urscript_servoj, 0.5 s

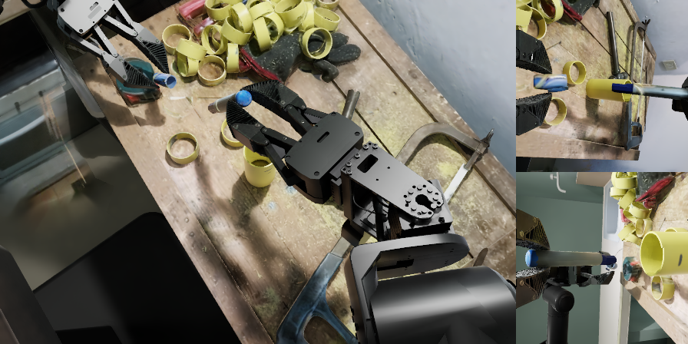R joints -52 -53 74 -115 130 -7 -38, 329 63 230, -14 94 -30, -99 -14 2, 19. L joints 31 31 20 -115 8 6 -76, 285 228 93, 25 -83 -50, -95 -31 4, 24. Camera 198 -149 707, 18 24 -95, 80 -60 0
servoj([-0.9090, -0.9286, 1.2921, -1.9989, 2.2717, -0.1184, -0.6678]) # right
rq_move(203) # right
servoj([0.5355, 0.5355, 0.3572, -2.0058, 0.1342, 0.1000, -1.3203]) # left
rq_move(189) # left

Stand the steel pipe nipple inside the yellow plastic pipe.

servoj([-1.1354, -0.9670, 1.2703, -2.2147, 2.1801, -0.6000, -0.5526]) # right
rq_move(255) # right
servoj([0.6782, 0.6149, 0.4440, -2.2858, -0.0460, 0.4475, -1.2431]) # left
rq_move(255) # left
